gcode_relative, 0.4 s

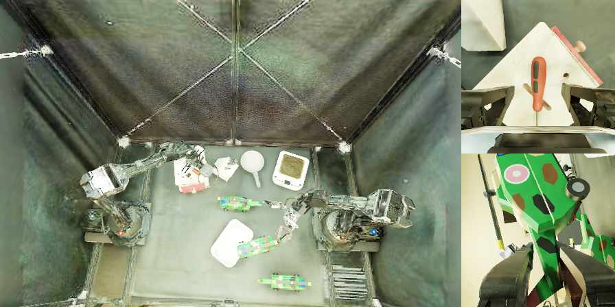R -88 -178 192, -76 61 -21, 17 -12 -98, 22. L 234 184 132, 1 0 -100, -85 53 -1, 62. Camera -216 -3 1244, 43 1 -90, 3 -100 0

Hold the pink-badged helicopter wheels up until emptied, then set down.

T1 G91 G1 X-12.8 Y21.4 Z12.1 A-7.7 B6.2 C-7.8 S0.0
T2 G91 G1 X-25.8 Y-9.8 Z33.0 A-6.6 B-1.8 C0.5 S62.6
